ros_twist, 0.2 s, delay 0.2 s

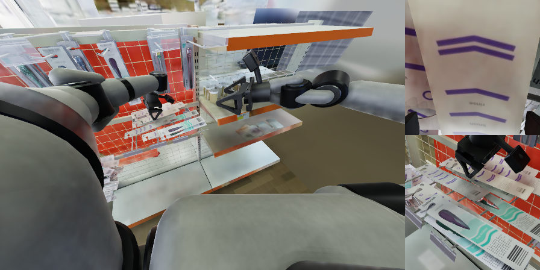R 436 -12 1021, 37 87 -31, 92 -39 1, 89. L 597 328 828, -2 27 -96, -85 -52 -13, 61. Base. Camera 64 61 1222, 69 0 -72, -1 -100 0

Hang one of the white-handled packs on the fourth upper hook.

right_twist: {linear: {x: 0.000, y: 0.000, z: 0.000}, angular: {x: 0.00, y: 0.00, z: 0.00}}
right_gripper: {position: 0.089}
left_twist: {linear: {x: 0.001, y: 0.004, z: -0.007}, angular: {x: 0.00, y: 0.01, z: 0.03}}
left_gripper: {position: 0.063}
cmd_vel: {linear: {x: 0.000, y: 0.000}, angular: {z: 0.00}}
